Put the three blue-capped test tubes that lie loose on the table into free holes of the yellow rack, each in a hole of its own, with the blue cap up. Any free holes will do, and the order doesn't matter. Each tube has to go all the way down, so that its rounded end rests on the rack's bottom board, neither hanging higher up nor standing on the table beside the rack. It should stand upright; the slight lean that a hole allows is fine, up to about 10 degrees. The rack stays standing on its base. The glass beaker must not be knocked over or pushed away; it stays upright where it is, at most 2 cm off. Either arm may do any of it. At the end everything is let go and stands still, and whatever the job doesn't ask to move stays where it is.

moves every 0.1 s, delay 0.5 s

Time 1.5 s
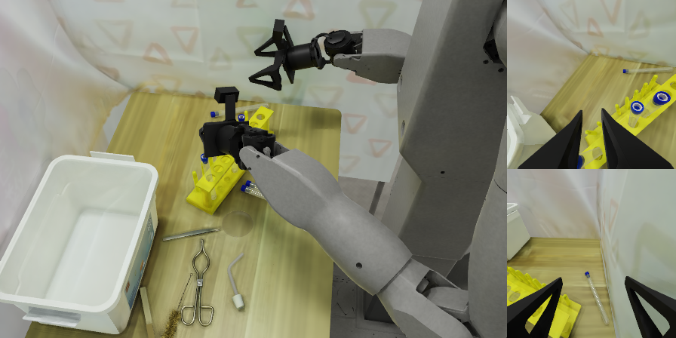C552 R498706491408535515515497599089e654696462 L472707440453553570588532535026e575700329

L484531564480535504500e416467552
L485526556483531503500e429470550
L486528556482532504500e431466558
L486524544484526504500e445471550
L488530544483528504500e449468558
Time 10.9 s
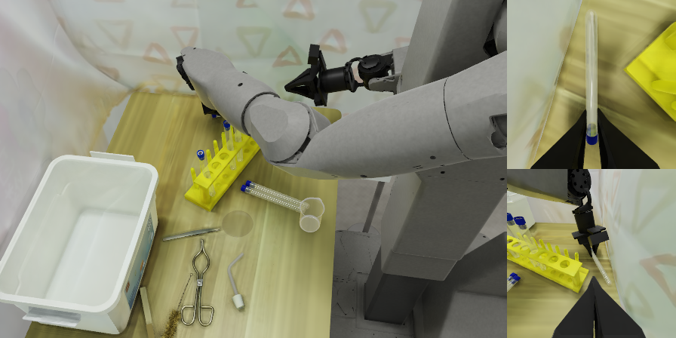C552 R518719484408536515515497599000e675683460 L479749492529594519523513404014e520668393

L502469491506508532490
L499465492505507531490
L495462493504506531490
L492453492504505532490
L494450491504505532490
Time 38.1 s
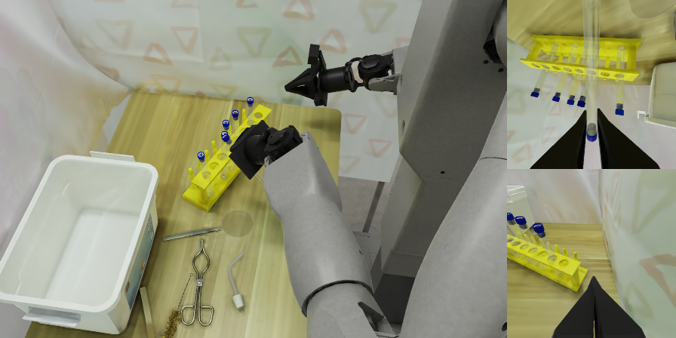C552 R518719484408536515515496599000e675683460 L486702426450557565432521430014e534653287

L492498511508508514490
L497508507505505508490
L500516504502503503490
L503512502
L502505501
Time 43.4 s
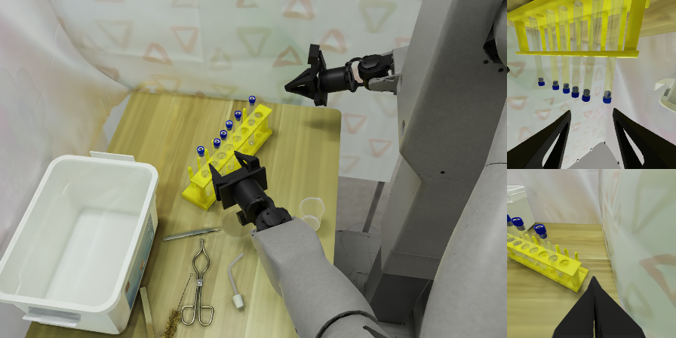C552 R518719484408535515515496599000e675683460 L482709416451512586413503450058e542653281

hold
hold
hold
hold
hold
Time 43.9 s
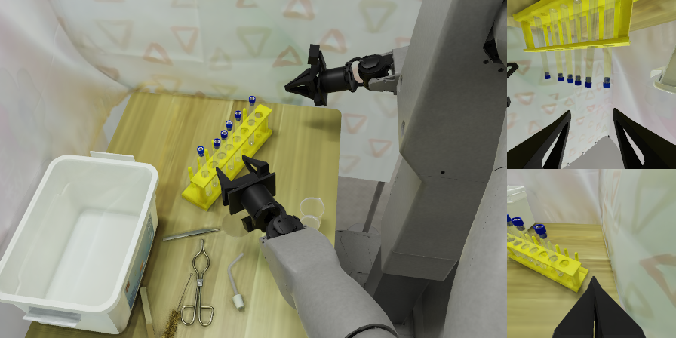C552 R518719484408535515515496599000e675683460 L486706414451510587413499451059e546650276

hold
hold
hold
hold
hold
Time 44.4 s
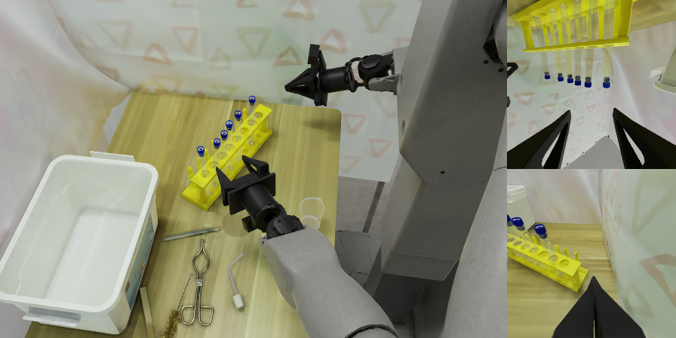C552 R518719484408535515515496599000e675683460 L486706414451510587413499451059e546650276

hold
hold
hold
hold
hold
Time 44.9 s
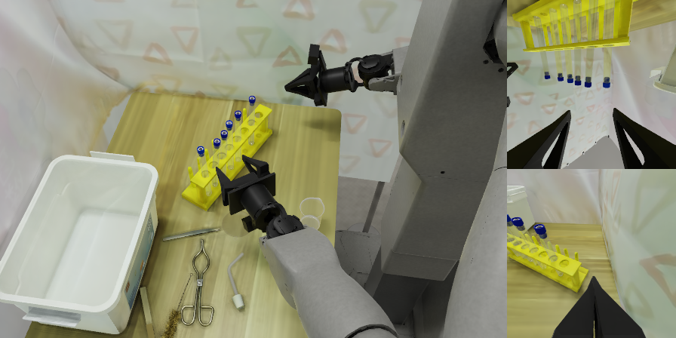C552 R518719484408535515515496599000e675683460 L486706414451509587413499451059e546650276

done
